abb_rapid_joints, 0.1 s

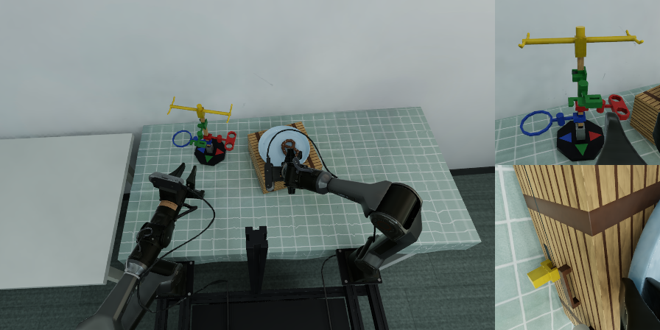R joints 49 94 -57 -41 43 -17, 306 -98 125, 57 -2 -82, 82 -2 57, 8. L joints -18 42 -18 -4 -10 4, 257 211 259, 94 -31 -14, -32 -95 -5, 29. Camera -155 49 981, 50 -1 -87, -7 -100 -2
T_ROB_R: MoveAbsJ [49.5,93.9,-57.0,-41.4,43.4,-17.2], vmax, fine, tool0;
T_ROB_R: g_MoveTo 7.7;
T_ROB_L: MoveAbsJ [-17.7,42.2,-17.8,-4.0,-10.1,4.2], vmax, fine, tool0;
T_ROB_L: g_MoveTo 29.1;

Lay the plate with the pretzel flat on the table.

T_ROB_R: MoveAbsJ [49.8,93.9,-57.4,-41.3,44.2,-17.4], vmax, fine, tool0;
T_ROB_R: g_MoveTo 0.0;
T_ROB_L: g_MoveTo 30.3;
